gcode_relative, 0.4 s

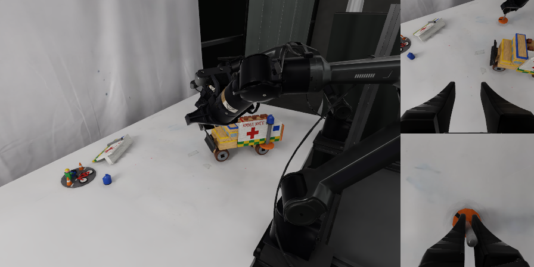R 525 -130 75, 50 0 -87, 1 -100 1, 7. L 239 253 239, 63 -36 -68, -49 -87 1, 35. Camera -47 715 497, 50 -73 -47, -83 -56 0

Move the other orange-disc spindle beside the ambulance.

T1 G91 G1 X-46.4 Y8.2 Z16.6 A0.1 B0.0 C5.4 S0.0
T2 G91 G1 X0.0 Y0.0 Z0.0 A0.0 B0.0 C0.0 S35.8
